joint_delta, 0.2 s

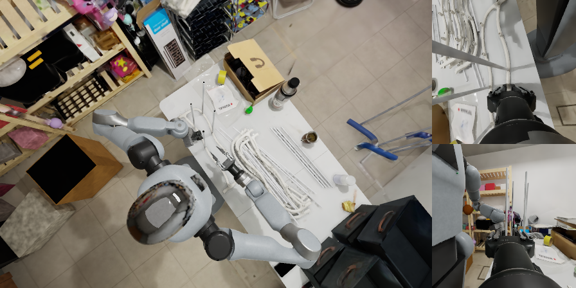R joints -165 -45 73 114 56 42 -12, 231 81 261, -9 100 1, 100 9 -3, 40. L joints 106 -34 -20 -130 42 20 53, 230 210 16, 26 -25 -93, -91 26 -33, 14. Camera 166 -11 1401, 8 10 -99, 77 -64 0

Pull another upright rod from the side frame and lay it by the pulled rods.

R483457519498501485539494 L503500503504500501502486
